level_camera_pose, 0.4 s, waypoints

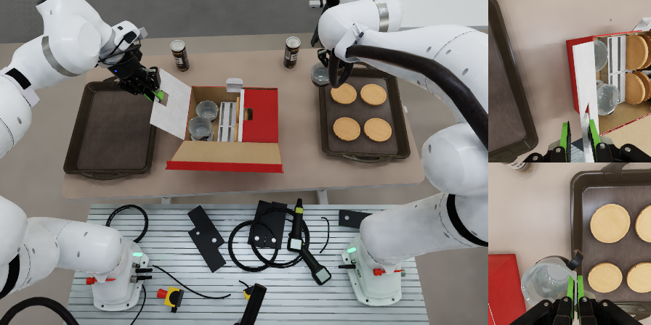R 271 774 671, 1 100 -1, 100 -1 -4, 6. L -271 739 558, 39 92 -8, 92 -39 -3, 25. Camera 959, -1 91 42, 100 1 0
R568694418501600499600499496006 L432685390539592492592461497025

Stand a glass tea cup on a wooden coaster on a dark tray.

R606706424500600500600500496000
